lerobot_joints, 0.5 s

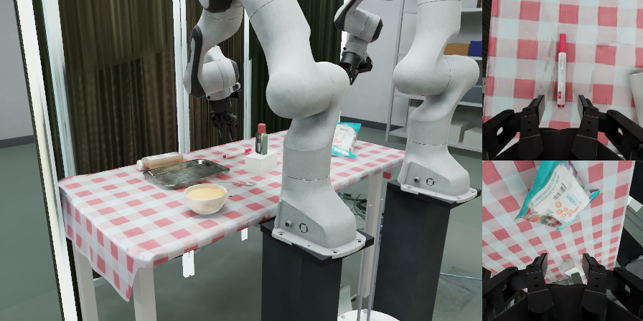R joints -19 7 -8 -120 28 102 18, 462 -369 232, -11 56 -82, -96 15 24, 46. L joints 18 32 -33 -116 4 148 22, 602 68 90, 4 -26 -97, -99 -17 0, 44. Camera -651 904 468, 77 -56 -30, -58 -81 0
{"right_j1.pos": -19.1, "right_j2.pos": 7.4, "right_j3.pos": -8.4, "right_j4.pos": -119.8, "right_j5.pos": 28.3, "right_j6.pos": 101.8, "right_j7.pos": 18.1, "right_grip.pos": 54, "left_j1.pos": 18.0, "left_j2.pos": 31.9, "left_j3.pos": -32.6, "left_j4.pos": -115.7, "left_j5.pos": 3.9, "left_j6.pos": 148.4, "left_j7.pos": 22.3, "left_grip.pos": 51}

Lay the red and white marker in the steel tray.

{"right_j1.pos": -19.1, "right_j2.pos": 7.4, "right_j3.pos": -8.4, "right_j4.pos": -119.8, "right_j5.pos": 28.3, "right_j6.pos": 101.8, "right_j7.pos": 18.1, "right_grip.pos": 55, "left_j1.pos": 14.4, "left_j2.pos": 38.0, "left_j3.pos": -29.6, "left_j4.pos": -113.2, "left_j5.pos": 7.3, "left_j6.pos": 151.3, "left_j7.pos": 21.3, "left_grip.pos": 51}
